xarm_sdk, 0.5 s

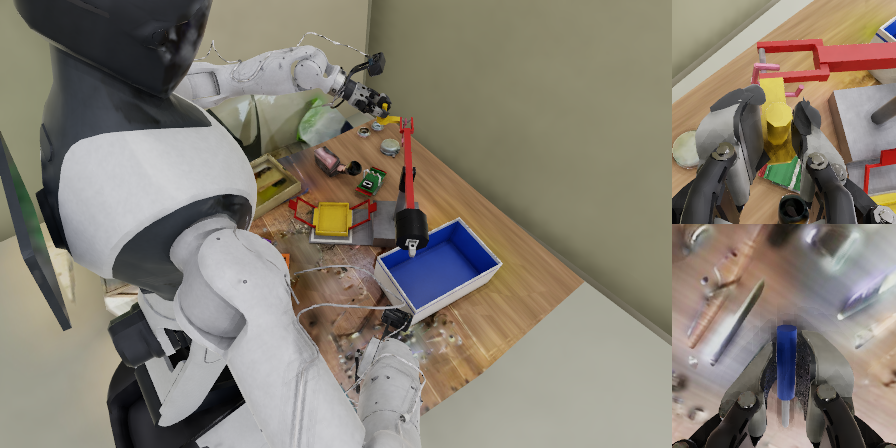R 233 -377 15, 29 17 -94, 48 -88 -1, 12. L 625 122 297, 59 -68 -43, -74 -67 4, 16. Camera -6 -477 919, 35 47 -81, 80 -60 0
right.set_servo_cartesian([232.9, -377.2, 14.8, -179.6, -19.6, 28.6])
right.set_gripper_position(86)
left.set_servo_cartesian([625.3, 122.1, 297.3, 174.4, -64.4, -42.9])
left.set_gripper_position(117)

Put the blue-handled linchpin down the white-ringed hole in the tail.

right.set_servo_cartesian([235.6, -375.3, 45.0, -179.6, -21.4, 28.8])
right.set_gripper_position(0)
left.set_servo_cartesian([623.2, 128.2, 281.0, 174.4, -62.4, -42.4])
left.set_gripper_position(79)
